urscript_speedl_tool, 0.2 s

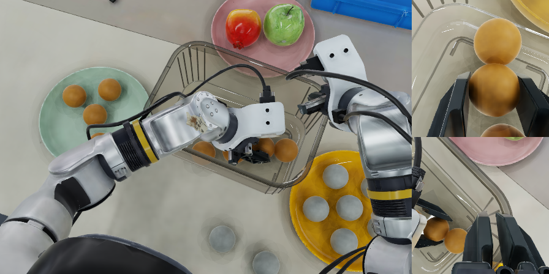R 164 577 290, -23 81 54, 92 1 38, 7. L 105 675 245, 68 73 -3, -1 -3 -100, 34. Camera 695, 0 93 37, 100 0 0

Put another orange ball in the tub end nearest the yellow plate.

speedl(in_tool([0.000, 0.000, 0.000, 0.00, 0.00, 0.00]), a=5) # right
rq_move(255) # right
speedl(in_tool([0.002, 0.001, 0.004, 0.00, 0.00, 0.00]), a=5) # left
rq_move(182) # left
